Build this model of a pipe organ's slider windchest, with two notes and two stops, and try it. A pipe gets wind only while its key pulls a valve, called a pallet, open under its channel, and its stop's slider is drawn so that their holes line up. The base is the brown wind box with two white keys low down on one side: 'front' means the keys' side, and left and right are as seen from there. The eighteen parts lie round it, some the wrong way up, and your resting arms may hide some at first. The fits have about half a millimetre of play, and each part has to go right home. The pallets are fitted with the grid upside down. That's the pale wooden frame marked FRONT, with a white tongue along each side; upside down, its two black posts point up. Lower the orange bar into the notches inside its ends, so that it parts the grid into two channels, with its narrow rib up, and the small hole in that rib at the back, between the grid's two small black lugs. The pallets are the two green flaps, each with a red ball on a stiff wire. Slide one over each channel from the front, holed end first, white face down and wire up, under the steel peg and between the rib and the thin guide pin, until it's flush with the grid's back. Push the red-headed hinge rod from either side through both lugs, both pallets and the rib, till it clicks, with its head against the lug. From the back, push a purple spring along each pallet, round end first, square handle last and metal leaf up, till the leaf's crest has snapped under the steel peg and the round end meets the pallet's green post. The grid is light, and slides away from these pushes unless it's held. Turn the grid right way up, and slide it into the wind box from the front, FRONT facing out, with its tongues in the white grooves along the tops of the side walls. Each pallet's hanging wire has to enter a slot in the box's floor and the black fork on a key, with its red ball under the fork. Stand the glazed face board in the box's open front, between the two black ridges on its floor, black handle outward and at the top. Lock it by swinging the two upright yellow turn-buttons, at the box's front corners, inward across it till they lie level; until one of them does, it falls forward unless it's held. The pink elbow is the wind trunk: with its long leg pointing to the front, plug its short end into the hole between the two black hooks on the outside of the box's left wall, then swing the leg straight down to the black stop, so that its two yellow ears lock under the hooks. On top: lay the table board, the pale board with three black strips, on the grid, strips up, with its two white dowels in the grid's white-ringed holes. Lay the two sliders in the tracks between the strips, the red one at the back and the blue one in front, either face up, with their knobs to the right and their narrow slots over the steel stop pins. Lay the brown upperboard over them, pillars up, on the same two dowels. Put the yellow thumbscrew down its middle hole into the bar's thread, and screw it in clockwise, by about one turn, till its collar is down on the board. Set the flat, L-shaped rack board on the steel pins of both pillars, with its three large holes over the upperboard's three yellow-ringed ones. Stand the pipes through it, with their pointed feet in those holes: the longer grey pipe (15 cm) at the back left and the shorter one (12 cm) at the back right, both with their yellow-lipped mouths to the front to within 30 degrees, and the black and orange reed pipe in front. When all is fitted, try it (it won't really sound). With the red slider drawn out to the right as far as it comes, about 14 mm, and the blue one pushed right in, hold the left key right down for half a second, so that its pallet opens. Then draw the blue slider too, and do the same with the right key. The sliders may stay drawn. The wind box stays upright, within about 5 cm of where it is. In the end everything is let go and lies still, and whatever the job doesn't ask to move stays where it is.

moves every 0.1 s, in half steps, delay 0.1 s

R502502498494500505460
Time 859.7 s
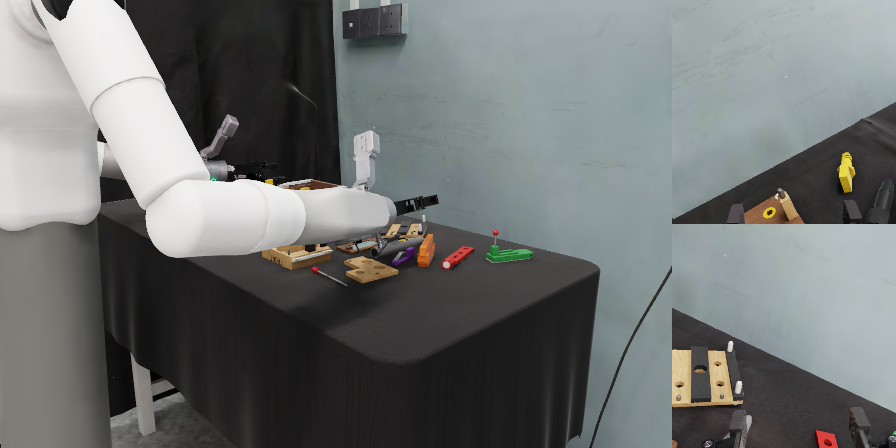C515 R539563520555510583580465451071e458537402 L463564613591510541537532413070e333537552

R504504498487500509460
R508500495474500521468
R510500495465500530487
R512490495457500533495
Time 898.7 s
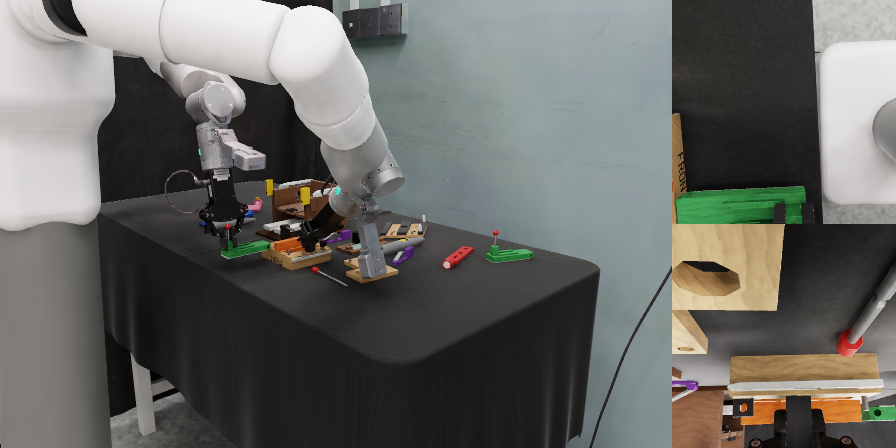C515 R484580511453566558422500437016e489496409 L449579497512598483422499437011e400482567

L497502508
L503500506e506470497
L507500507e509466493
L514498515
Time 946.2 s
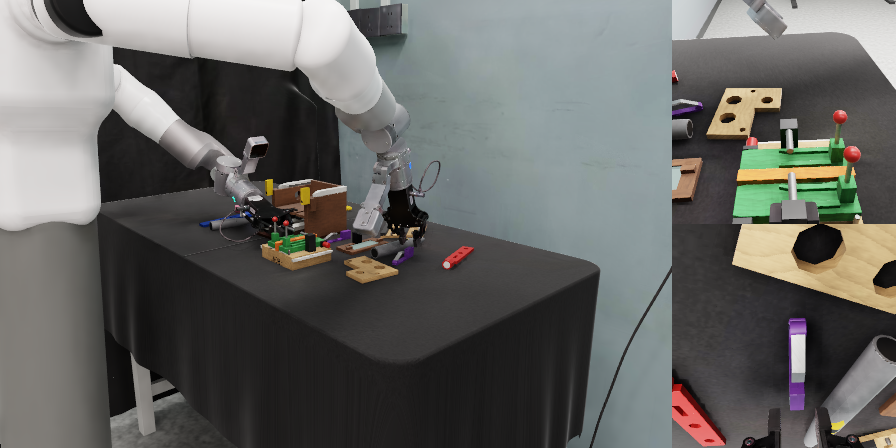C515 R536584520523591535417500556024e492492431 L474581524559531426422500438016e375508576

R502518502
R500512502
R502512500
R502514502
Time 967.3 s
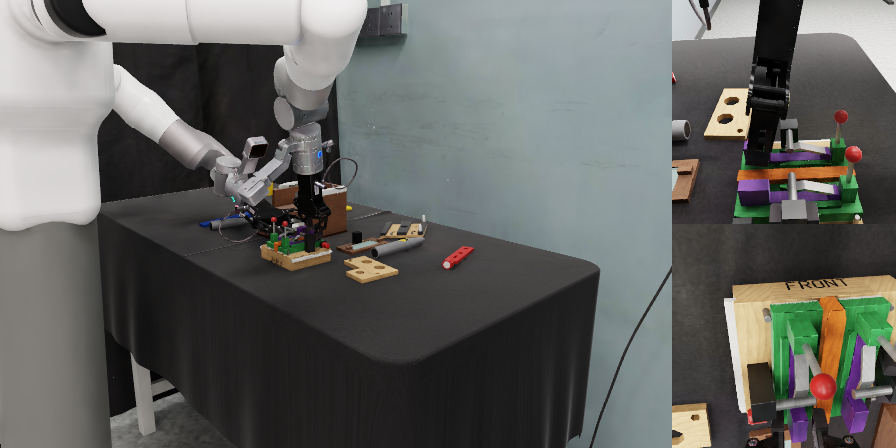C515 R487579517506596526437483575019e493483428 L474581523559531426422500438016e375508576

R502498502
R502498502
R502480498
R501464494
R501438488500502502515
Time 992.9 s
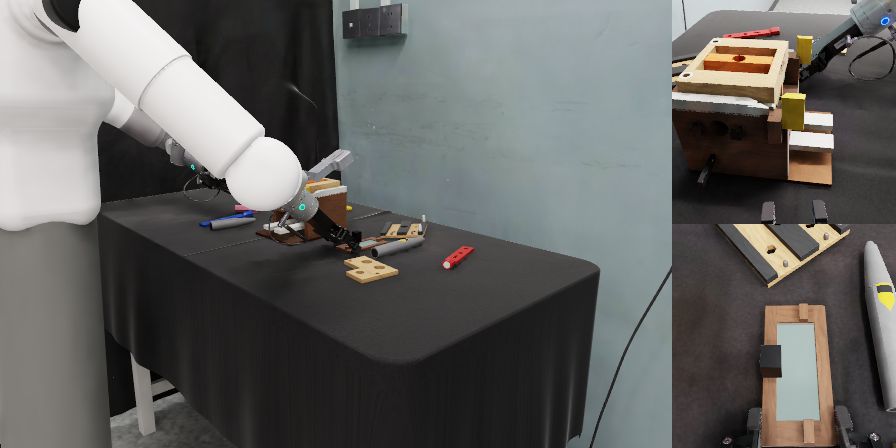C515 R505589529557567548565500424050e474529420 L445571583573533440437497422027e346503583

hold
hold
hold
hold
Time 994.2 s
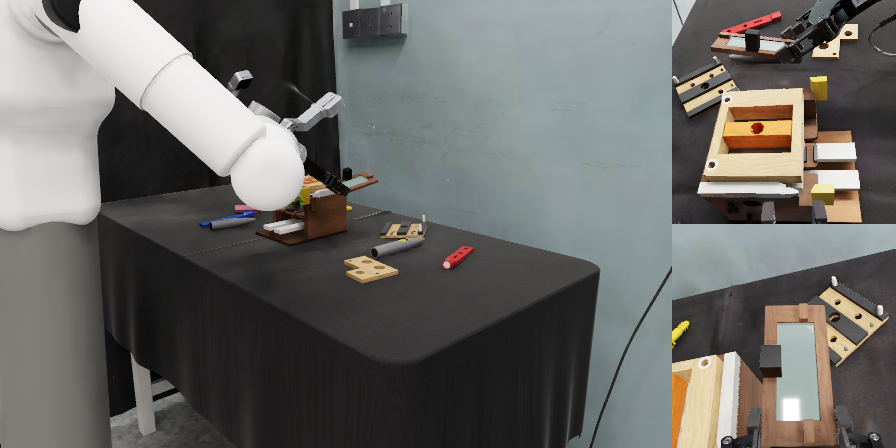C515 R498553545556547568562530427050e474529422 L463546577563560451431515430027e348485588

R459388571545502503490e470532545 L570378473533512505500
R464406558537502506490 L568380475533510507500e564448497
R471420549529500505490 L568378473535510506500e573444490
R482438536520500502490 L568384473533510507500
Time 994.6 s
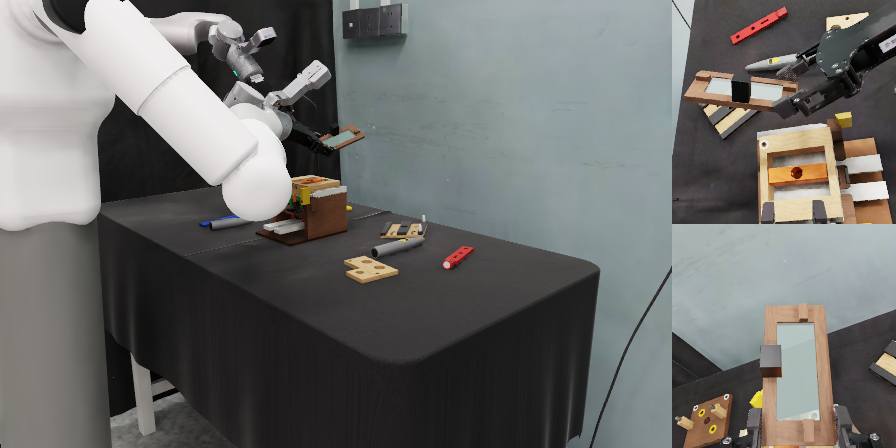C515 R492536555557531576560548436050e470533429 L473527573556573461425525438027e357475588

R485452526514500501490 L566392475533510507500
R491474515506500499490 L560424478529508505500
R497488506 L556454478527508505500
R500496502 L541492484519504506500
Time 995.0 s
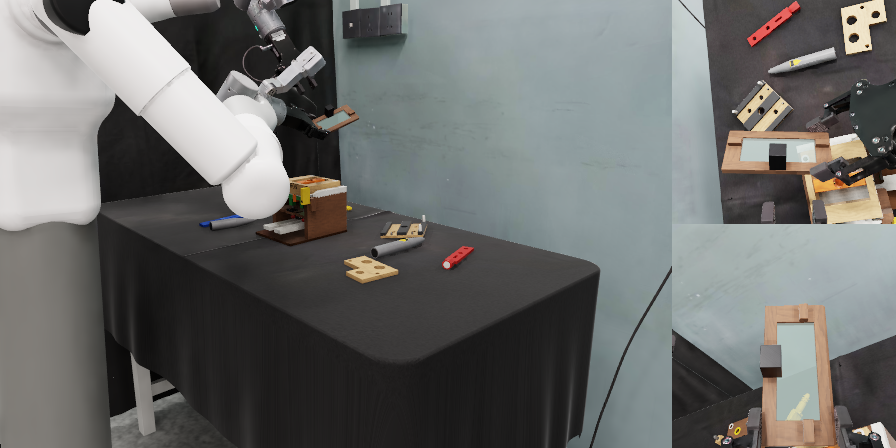C515 R489528560557526578559554440050e469533433 L486509569550583475420533449027e372463583

L531510485510502503500
L514514497
L504508498
hold
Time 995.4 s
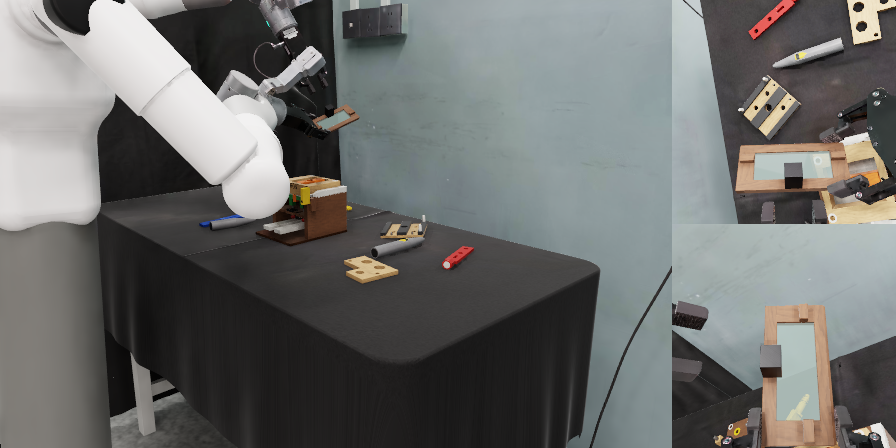C515 R489528560557525578559553440050e469533433 L490509567548585480419535453027e379461580

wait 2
L508514497
L514528495
L515536490498502500500
L513534491
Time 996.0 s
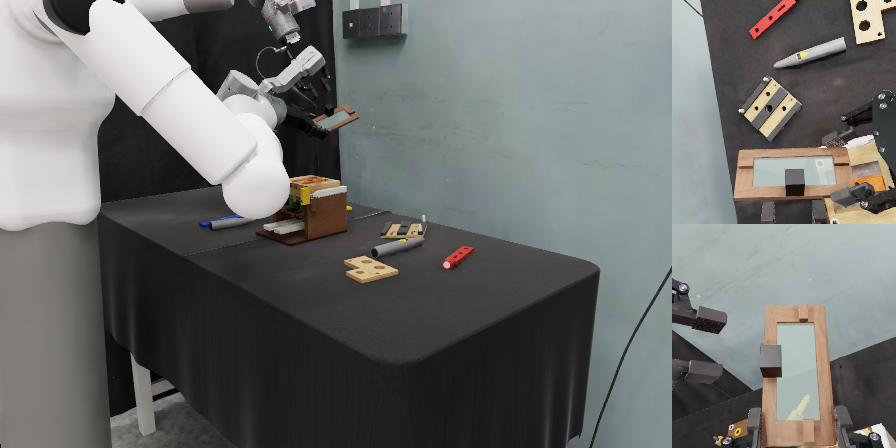C515 R489528560557525578559553440050e469533433 L493514566549585480419535453027e381462579

L513528493
L511522493
L510518495
L508516497
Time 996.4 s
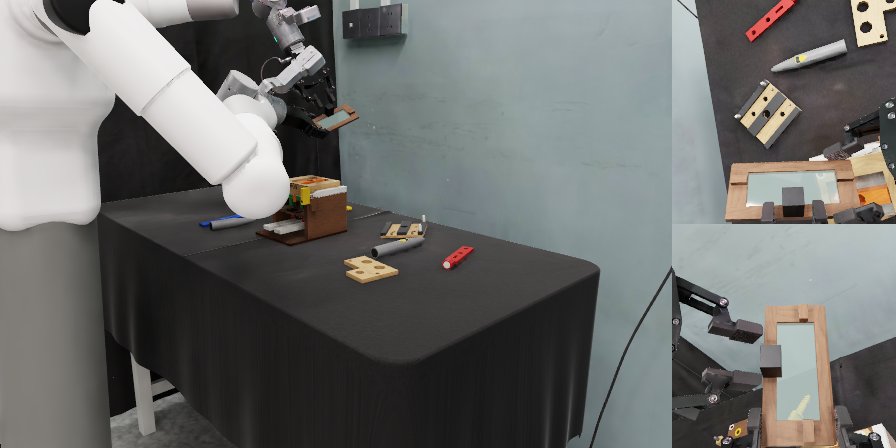C515 R489528560557525578559553440050e469533433 L495518565548585479419535453027e383464579

L506512497e508494495
L506510497e508492495
L506508499
L508510495
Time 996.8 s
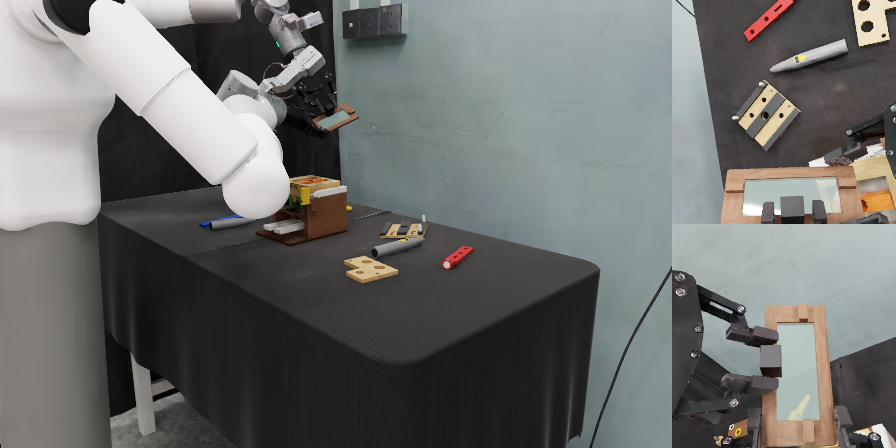C515 R489528560557525578559553440050e469533433 L496520565548585479419535453027e384464578

L506508495
L502504498500500502473
L502500500500500500473
L502500498500500500484
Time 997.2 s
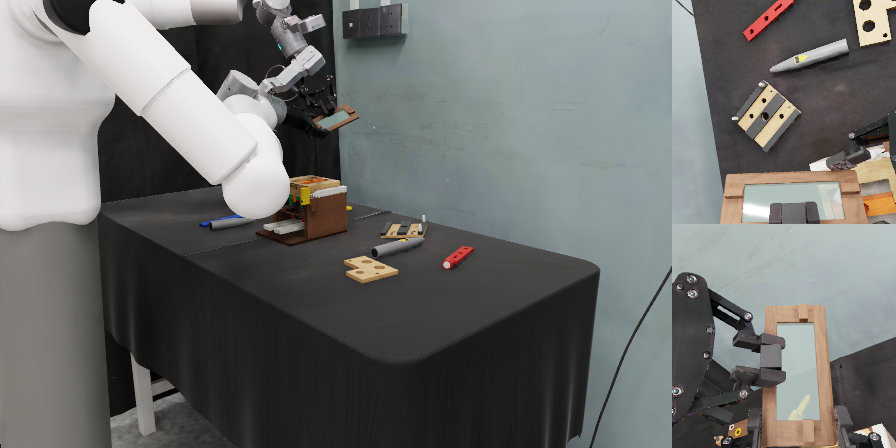C515 R489528560557525578559553440050e469533433 L497522564548585479419534453016e385464578

L500500498500500500485
L500500498500500500485
L500500498500500500485
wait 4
R500500500500500500514 L500500500
R500500500500500500512
R500500500500500500510
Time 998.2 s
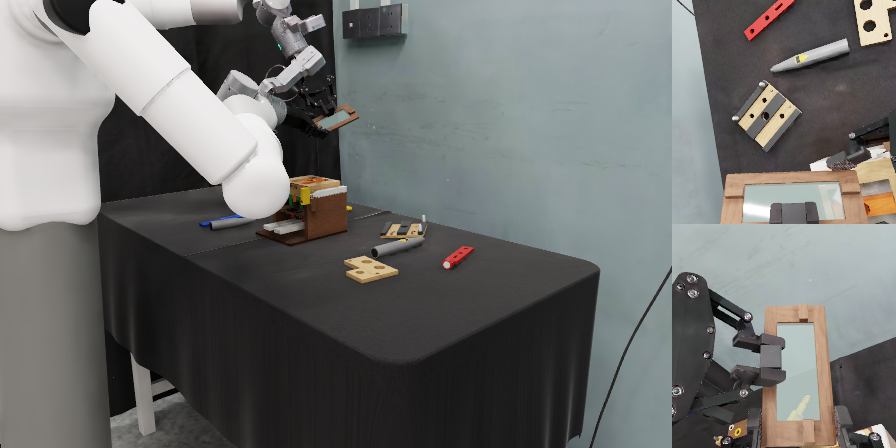C515 R489528560557525578559553440059e469533433 L497522564548585479419534453016e385464578

hold
hold
hold
R491496487
R479490474
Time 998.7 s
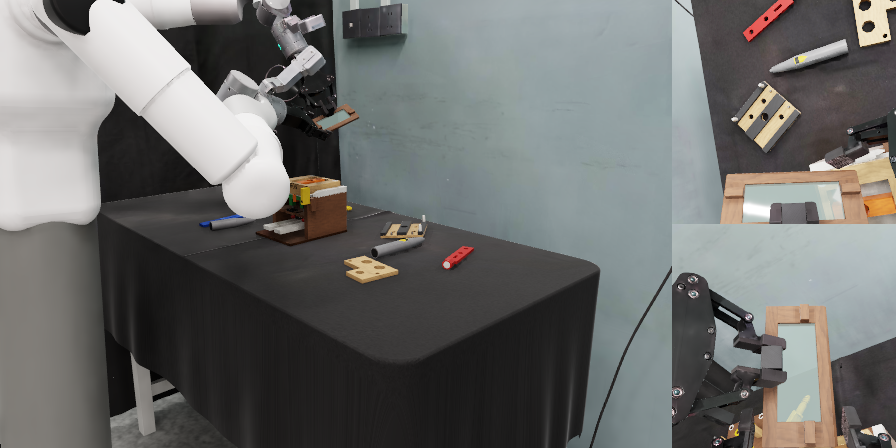C515 R489527559557525579559554440060e469533432 L497522564548585479419534453016e385464578

R469490455
R460488444
R462488446497490494460 L494506497506506501490
R467486451495482490460e503494435 L485512493510512501490
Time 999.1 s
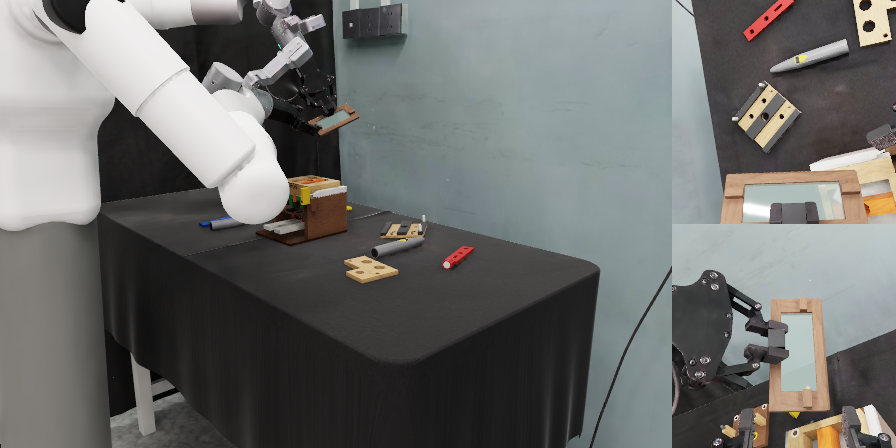C515 R482523550555524580562553442049e470532425 L496522564548586480418535455016e385464578

R488492461492474485460e516476424 L474518487521522504490
R503492474492466481471 L467522489531530505490
R526508477489460473484 L460524482537538506490
R536514482489456471500 L456526480539540508490
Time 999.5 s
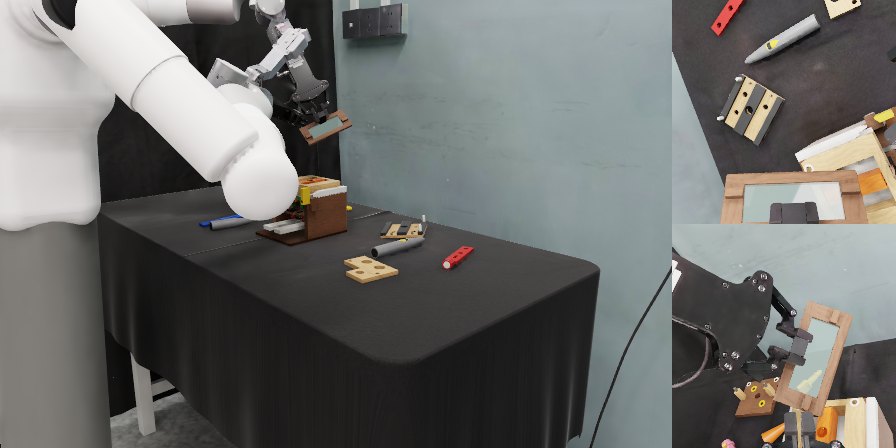C515 R479521545535521591582540459000e474525410 L490527562541590488410539480016e384461577

R546540477487460471500 L452524479541542508490
R548552475489460471500 L451522477541542506490
R541586472487458471500 L449520475541542506490
R543608469487458471500 L447520475541542508490
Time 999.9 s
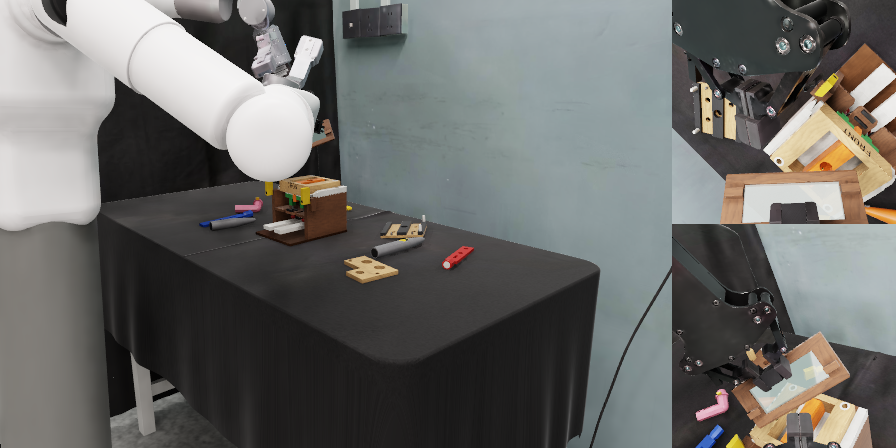C515 R484529542511522597596521484000e478515399 L482532558536593503408535515016e382455577

R532618475488466477500 L447518473541542508490
R524612483490472481500 L447518471541544508490
R504590498493478487500 L449522473541544508490e504454476
R499568506495486490500 L451524477541542508490e511456471
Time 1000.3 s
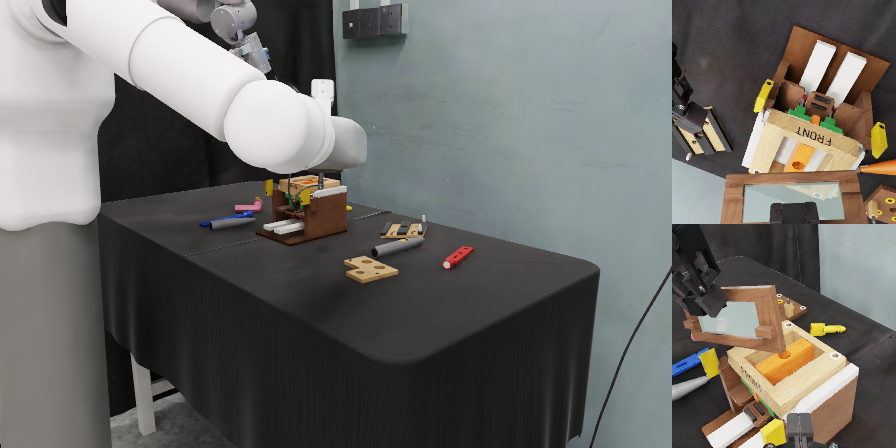C515 R489552538490529595599503510000e479513400 L470536553535591522418518555016e382448574

R491546511497490494500 L469536489537538508490
R491536511498492496500 L486548499531532507490
R493518507 L501552508519520504490
R498508502 L509550511506508503490
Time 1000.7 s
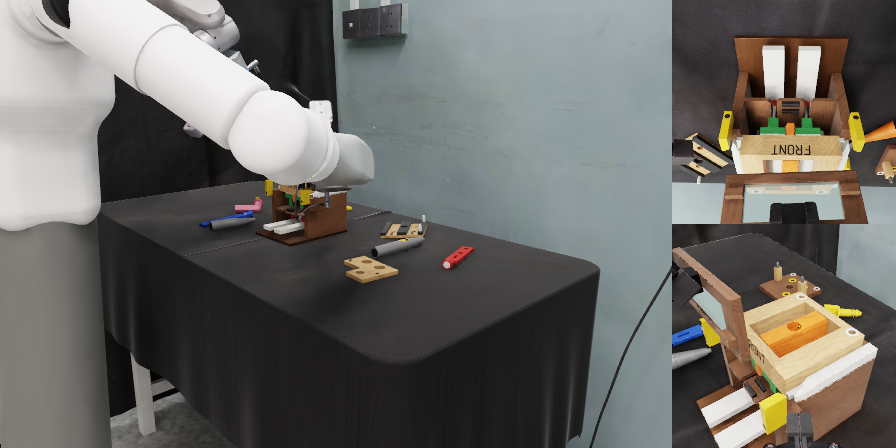C515 R487558540485531594599500516000e480516403 L467543552538587533431502573016e386445569

L516544516
L516542514
L514540515e513542511
L513538513e509544513
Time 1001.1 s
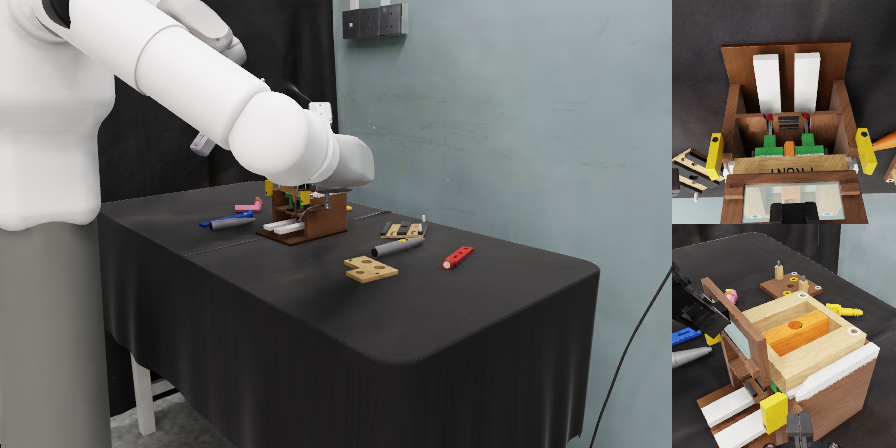C515 R487559540485531594599500516000e480516404 L470551555538586534433500574016e390449569

L507526505
L502508502
hold
hold
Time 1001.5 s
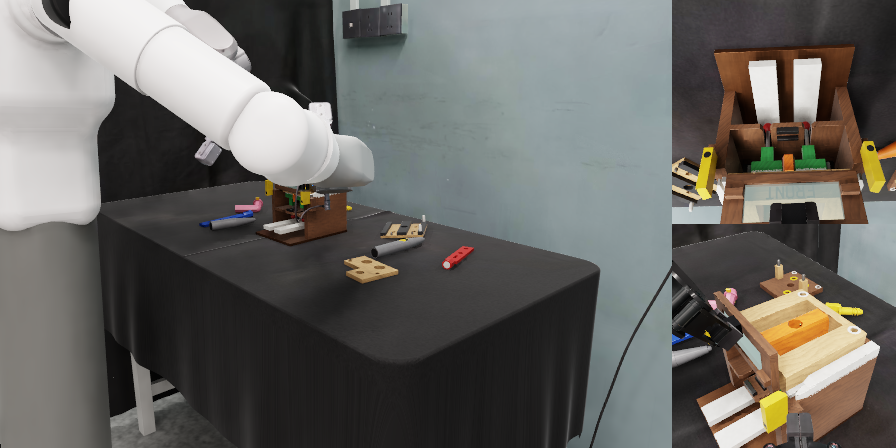C515 R487559540485531594599500516000e480516404 L471556556537587534433500574016e391454570

hold
L504502500504500502490
L506506501507500505490
L504510498505500506490
L500510500
L500508498e501516506
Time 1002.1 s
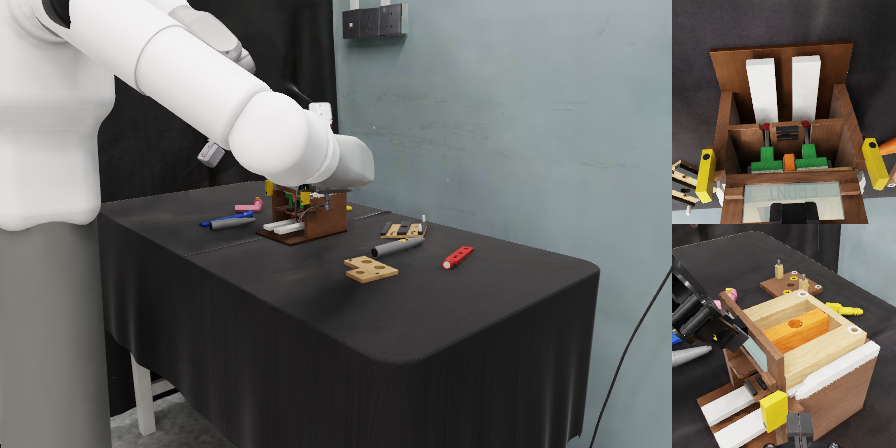C515 R487559540485531594599500516000e480516404 L472556556535586536433496574016e394455569

L502506496e501516506
L500510496498500498490
L500512498496500496490
L498514498496500496490
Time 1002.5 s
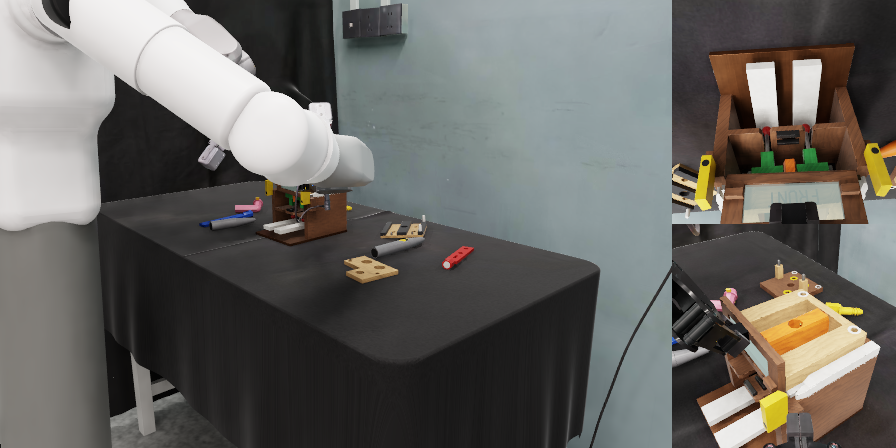C515 R487559540485531594599500516000e480516404 L472558556535586536433497574016e394457570

L498516498
L498516498496500498490
L498516500e491522513
L500516500e495524511
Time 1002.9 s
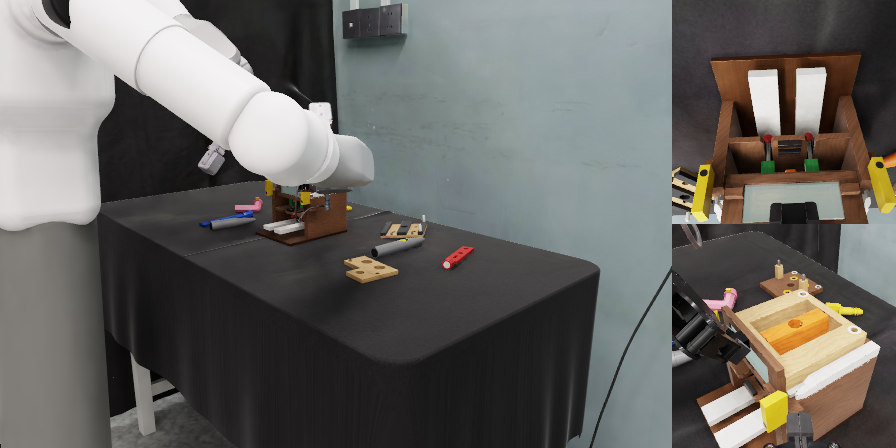C515 R487559540485531594599500516000e480516404 L472561557537586534433499574016e393459571

L498518498
L500512498
L500512500
L500514500
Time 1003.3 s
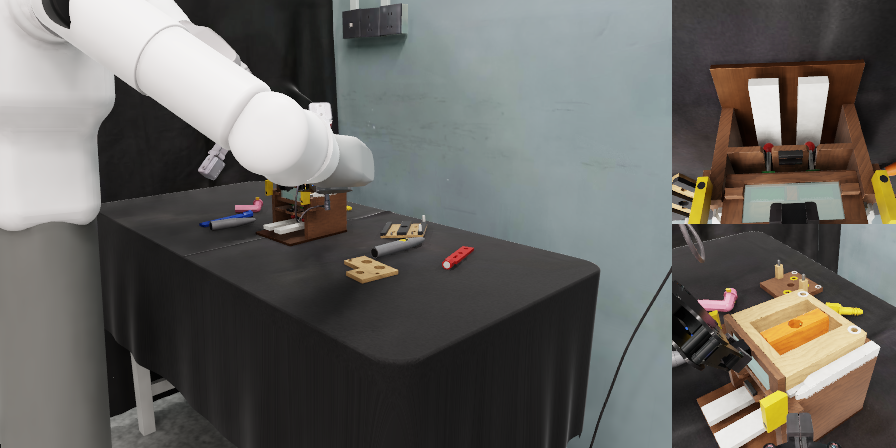C515 R487559540485531594599500516000e480516404 L472563557537587534432500574016e393462572

L500514500
L500512500
L500512500e497518506
L500512498e497520506
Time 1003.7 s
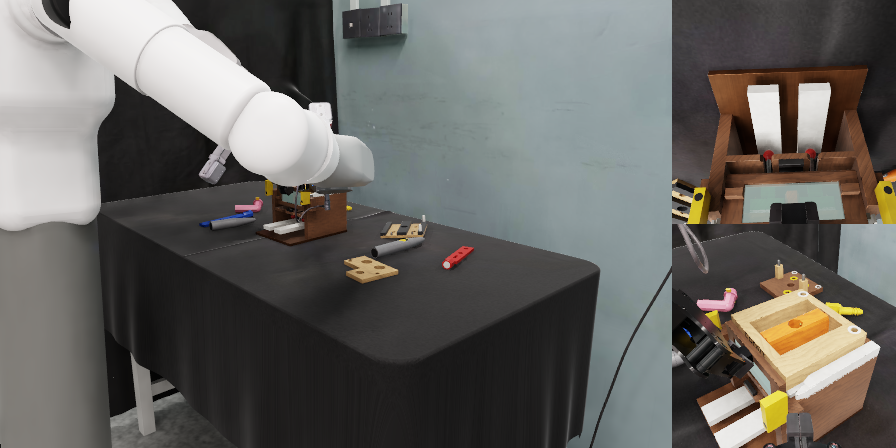C515 R487559540485531594599500516000e480516404 L472565557537587534433499574016e393464572

L500514498
L500508498
hold
L500500500
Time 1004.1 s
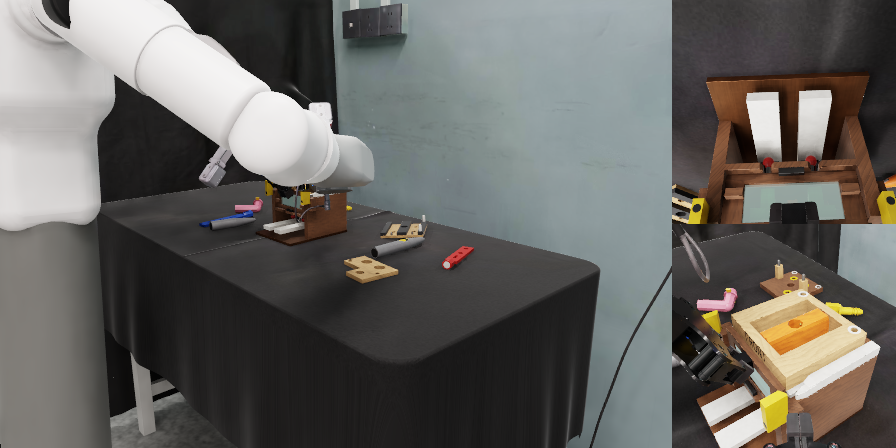C515 R487559540485531594599500516000e479516404 L472567557536587534432499574016e393466572

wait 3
R493510509
R484518518
R480518520
R482516520
R482508520
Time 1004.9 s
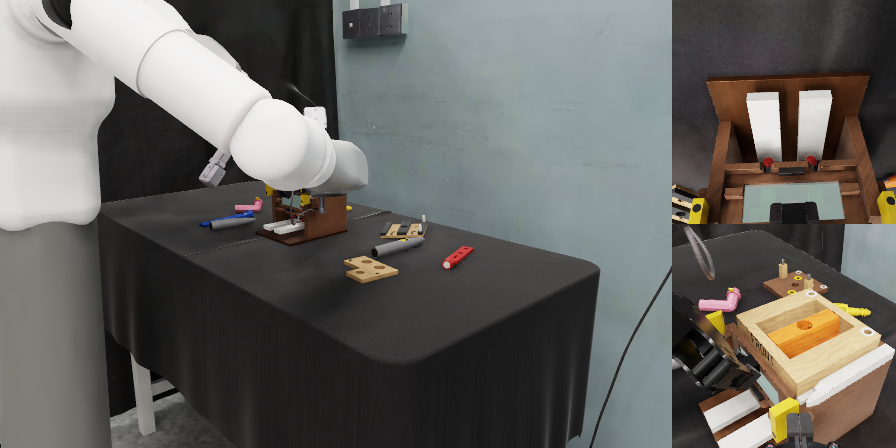C515 R484562543485531594599500516000e479518407 L472567557537587534432500574016e393466572

R480500520
R480498520
R480498518
R485500514
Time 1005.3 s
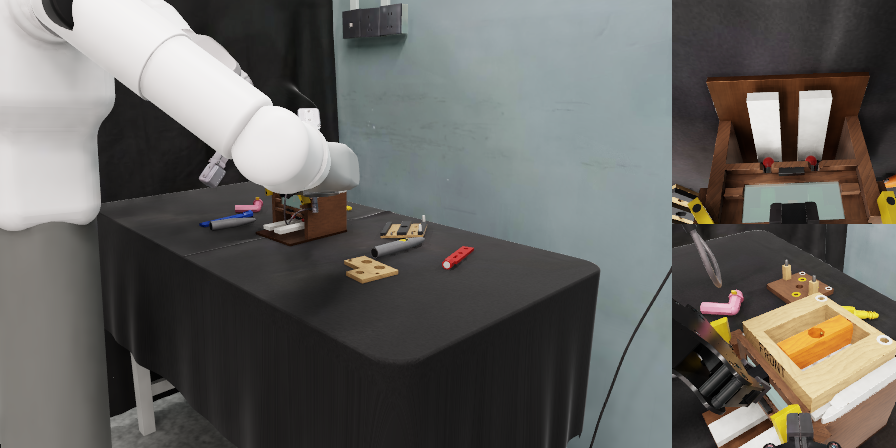C515 R481562547485531594599500516000e479520410 L472567557537587534432500574016e393466572

R489506509
R491510509
R491512509
R493510507
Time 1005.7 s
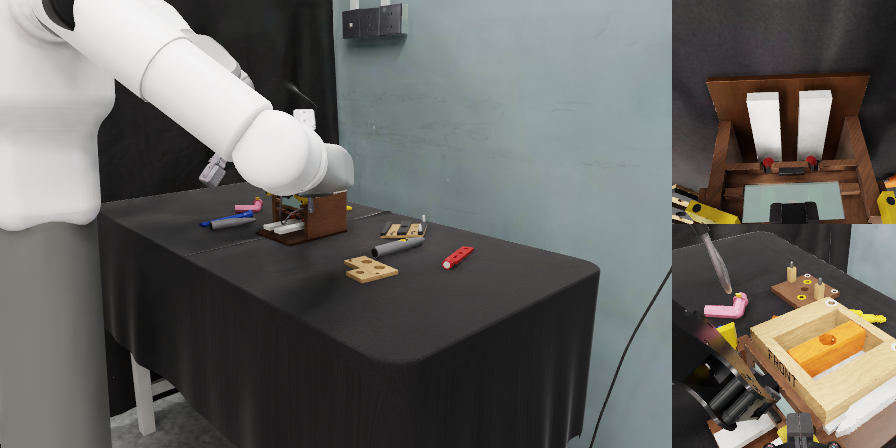C515 R478563550485530594599500516000e478521412 L472567557537587534432500574016e393466572

R494510505
R494512505
R496510502
R498508500
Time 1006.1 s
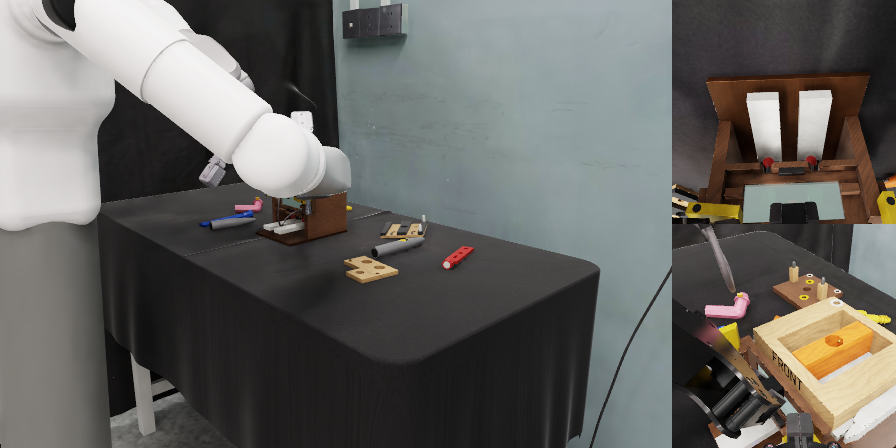C515 R477564551484530594599500516000e478522413 L472567557537587534432500574016e393466572

R500506498
R500506498
R500506498
R500506498
R500504498
hold
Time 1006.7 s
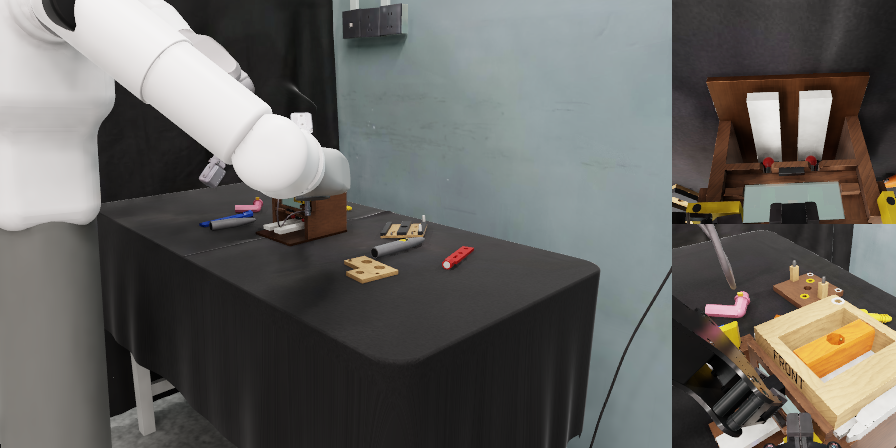C515 R477564551485530594599500516000e478522412 L472567557537587534432500574016e393466572

hold
R502484498
R504464496
R513442489502504500500 L500500500500500500514
R520426484502508498500 L500500500500500500510
R535436452498516498500 L500500500500500500508
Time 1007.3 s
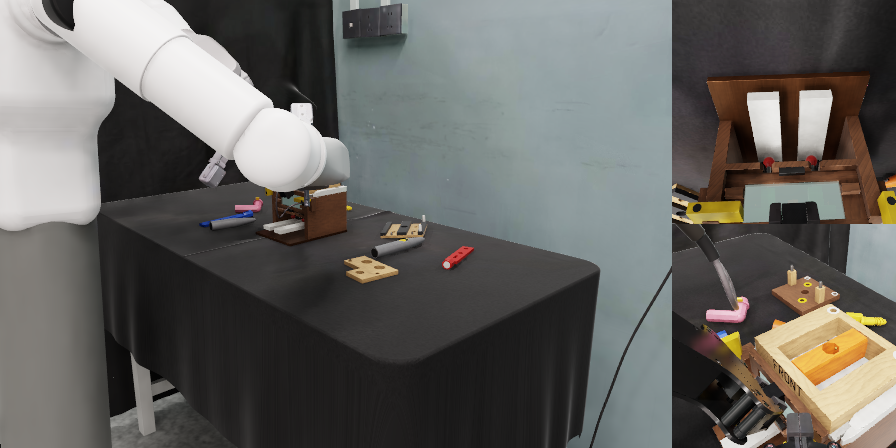C515 R478559549486532594599501514000e479519409 L472567557537587534433500574021e393466572

R549444425496524500500
R562468397494530501500
R563480387494530501500
R564488381492530501500 L493486495
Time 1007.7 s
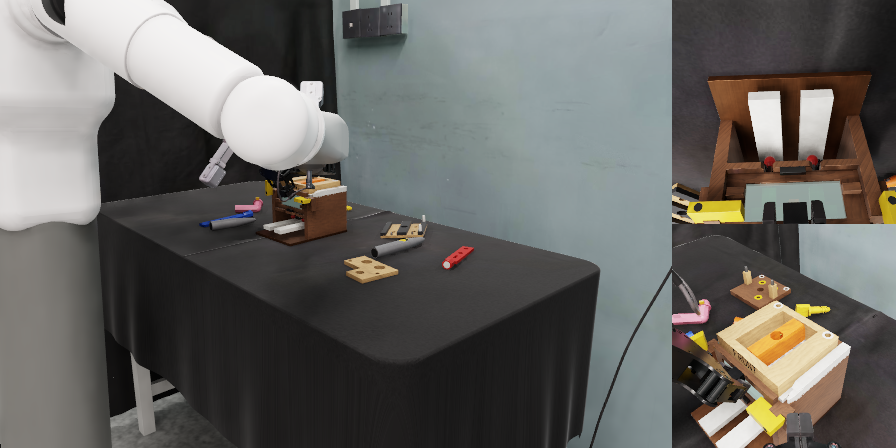C515 R490550529506536593600502493000e478507392 L472567557537587534433500574025e393465573

R564486383492532501500 L489470491
R566484383490532501500 L488446485500500498475
R564484383490530501500 L484432484500500498475
R565478385492532499500 L481432494496490478485
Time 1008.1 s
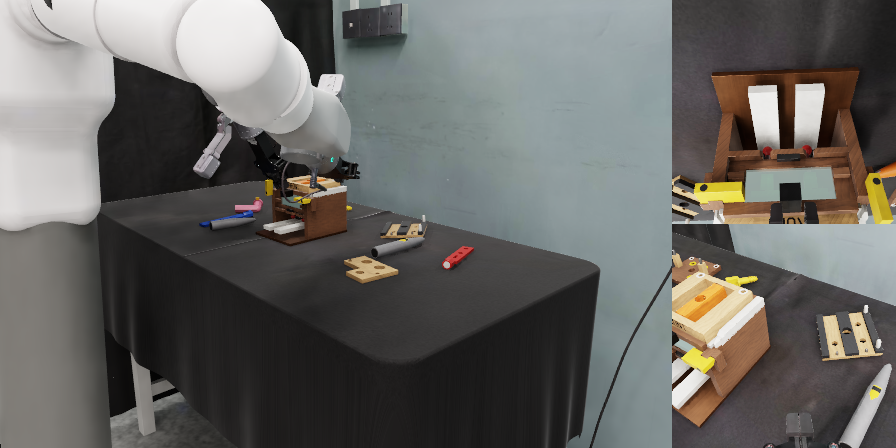C515 R504548505526542587595502470000e472490377 L469558554536587534432500573000e389462575

R563478387492532499500 L479438510494478460500
R550478404492524501500 L469466531491472453500
R542482419492520501500 L468486543489470449500
R530484445496514498500 L459508552489470453500
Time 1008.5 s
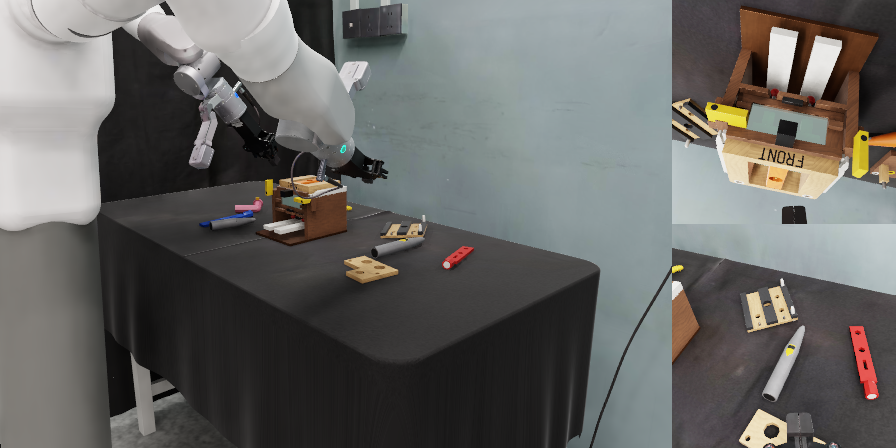C515 R515544485542547578588501452000e467473370 L466549560558572539424529559000e377462581

R524486459498510498500 L459514552489470455500
R510490481 L457522553489470455500
R502494496e500484504 L457526555489472453500
R498494504 L457534549488472457500e425612514
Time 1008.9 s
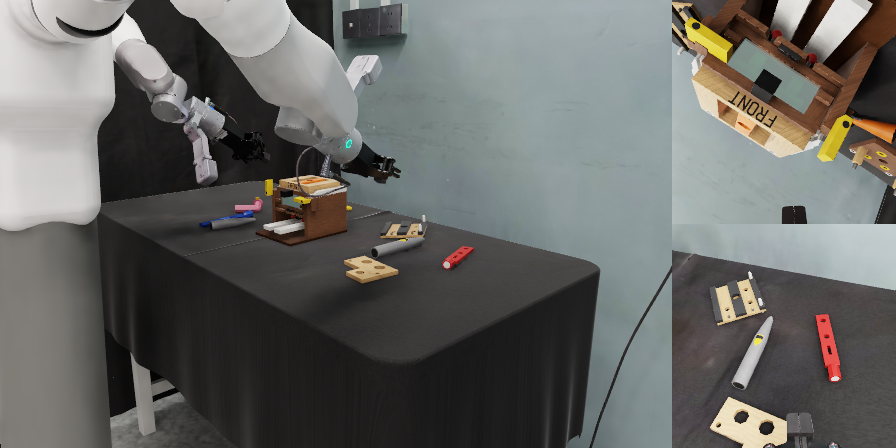C515 R518543480546547575586499448000e464467369 L460549572572550548431560540000e364476586

L458540545488472459500e405644500
R500496502 L471544529489474467500
R500494502 L476552517489478475500
R500496502 L494540499492486483500
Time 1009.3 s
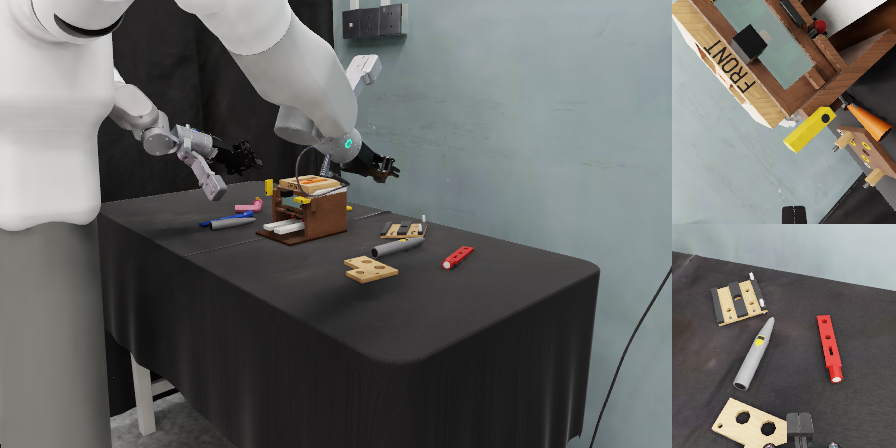C515 R518543480546547575586499448000e464466369 L455554578575534557443578528000e351497585

R500496502 L497542494493490491500
L503520492497496494500e490546477
L500510496e493522489
hold
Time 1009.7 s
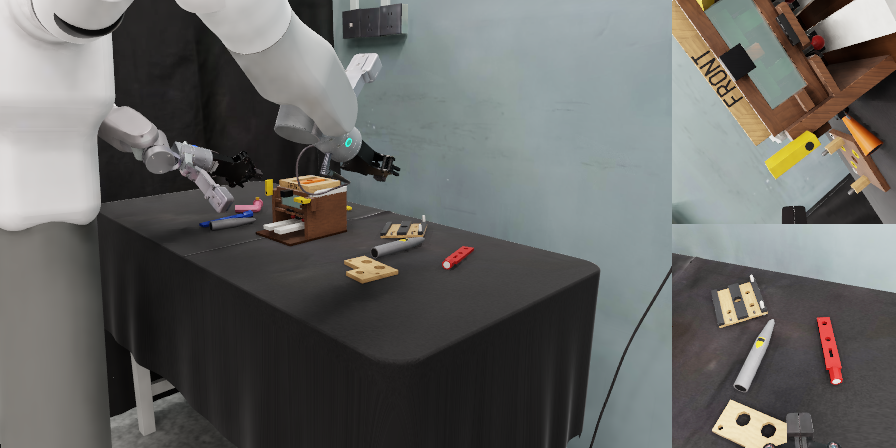C515 R518542480546547575586499448000e464466369 L455559577574530560448582523000e346511580

hold
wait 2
L511506489
L518514482
L520516478
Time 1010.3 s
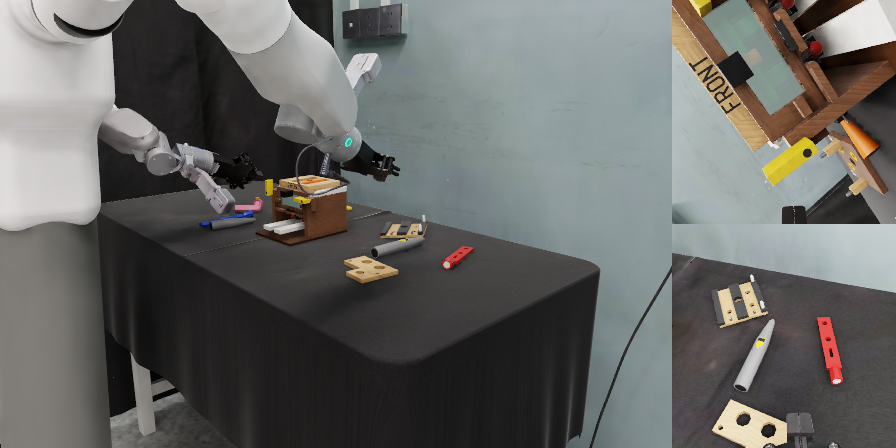C515 R518542480546547575586499448000e464466369 L456560576574531560448582523000e347513579

L516514480e506536477
L516504480e502536476
L514502480
L516498480
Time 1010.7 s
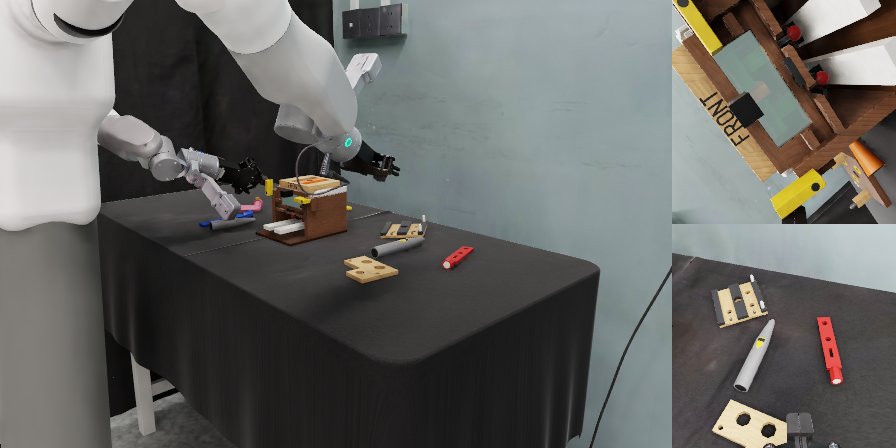C515 R518542480546547575586499448000e464466369 L460562572574531560447582523000e349518575

L518496478
L520498478e503534474
L518502480e495540468
L507512487
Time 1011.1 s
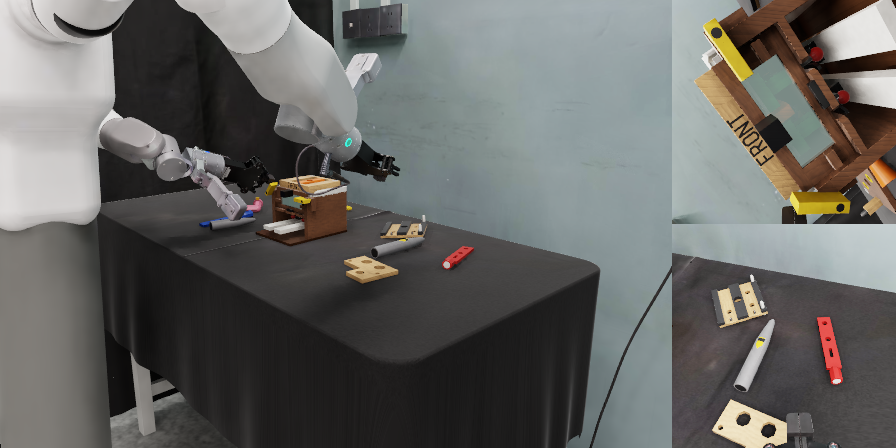C515 R518542480546547575586499448000e464466369 L464561568574530560448582524000e352522572

L505512489
L507510491e491528475
L507510489e487534467
L501512494
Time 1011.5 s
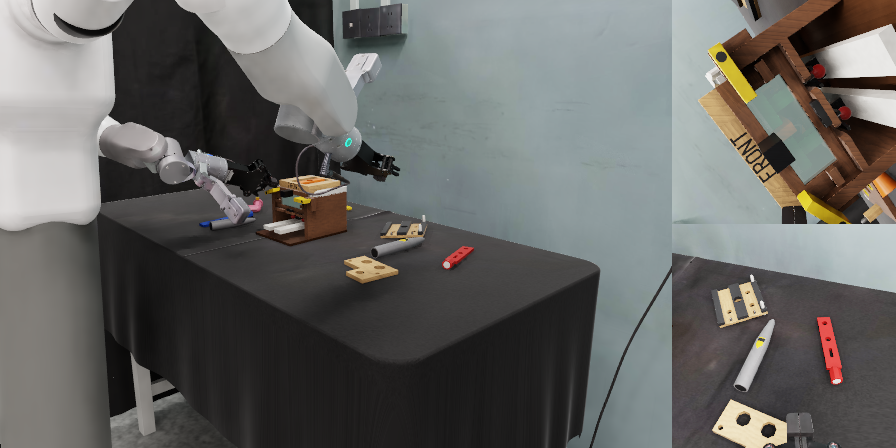C515 R518542480546547575586499448000e464466369 L465562566574530560448582523000e351526568

L501512494
L504510496e491522475
L502506496e490520477
L496506498
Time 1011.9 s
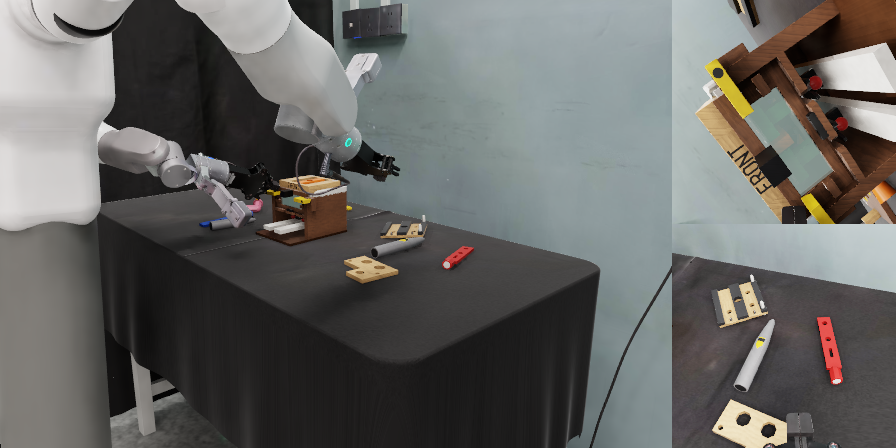C515 R518542480546547575586499448000e464466369 L466564565574530560448582523000e350530564

hold
hold
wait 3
L498484502
L498464504
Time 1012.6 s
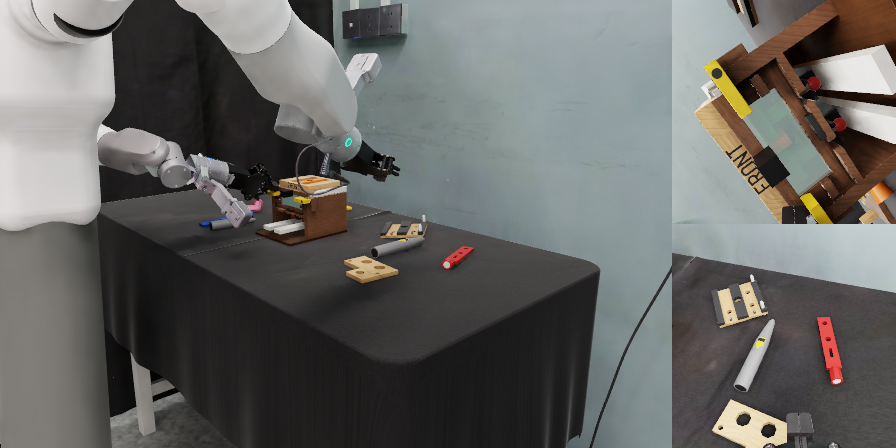C515 R518542480546547575586499448000e464466369 L465564565574532560447582522000e348530565

L495442515505508508534
L492432521508516517534e471464535
L482452540513526531527e455444547
L475478549516534541509
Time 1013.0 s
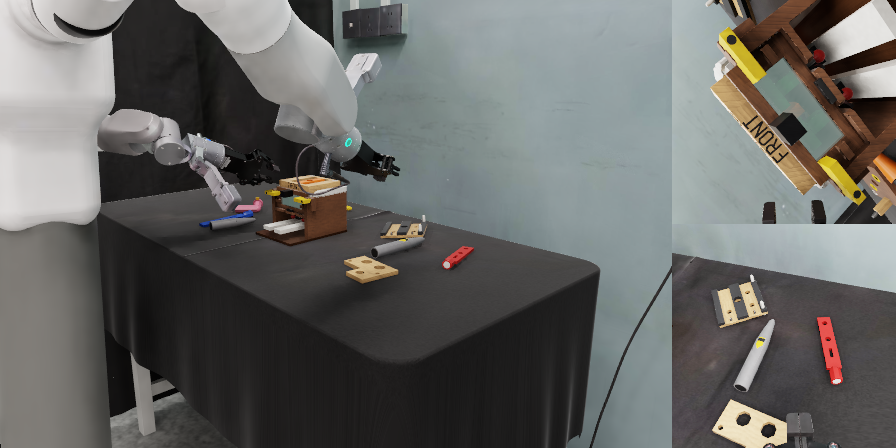C515 R518542480546547575586499448000e464466369 L463557567575539554440574530029e345525569

L468496564523536546500
L468502564523538546500
L467510566521538546500
L465510570521538546500
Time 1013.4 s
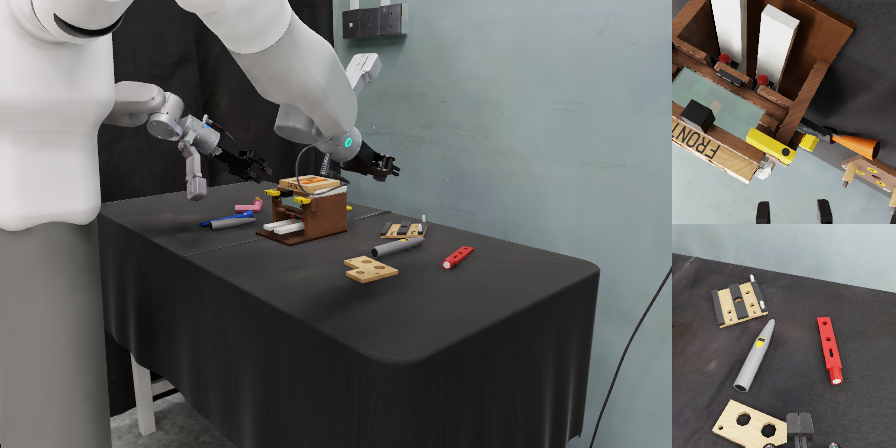C515 R518542480546547575586499448000e464466369 L455560577569562537431541560034e336509579

L465512572521536548500
L465512570521536548500
L467508568521538548500
L465506566521538548500
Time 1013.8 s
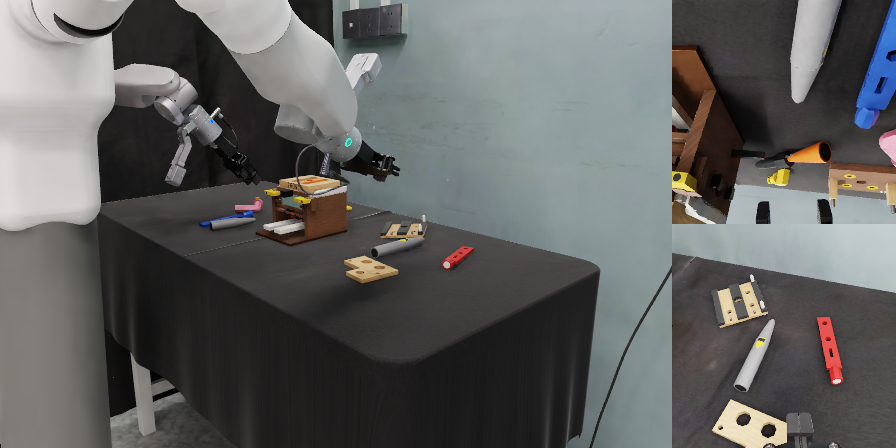C515 R518542480546547575586499448000e464466369 L447566589551581529443506582034e336500583

L468504564519536546500
L472504559519538546500
L474506557519538546500
L475510553519536546500
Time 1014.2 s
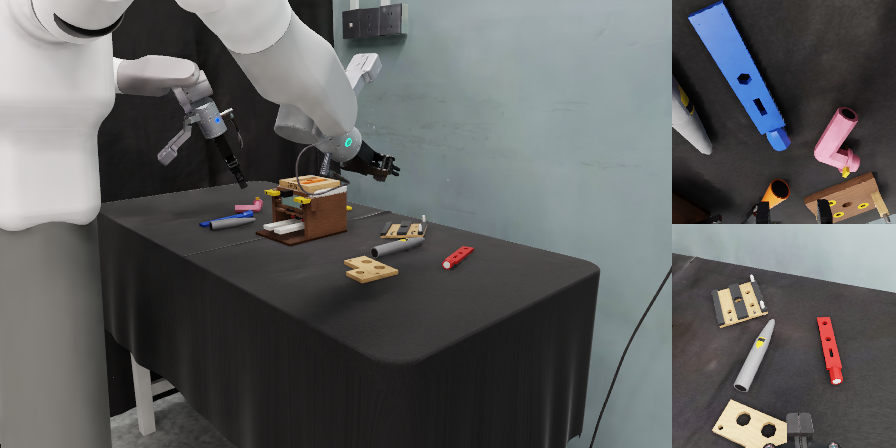C515 R518542480546547575586499448000e464466369 L439568599531591529468482593034e342496585

L486518544516528539500
L496524535511522531500e562446512
L501522526508516521500
L505514528509510511500
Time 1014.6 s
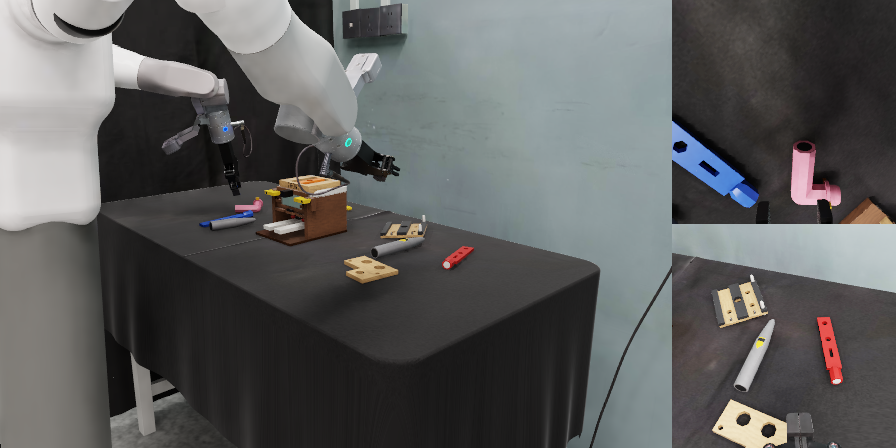C515 R518542480546547575586499448000e464466369 L435574606512594532494468595034e352490587

L505508512504506504500
L504502504e510484501
L506496501e506484501
L504492504
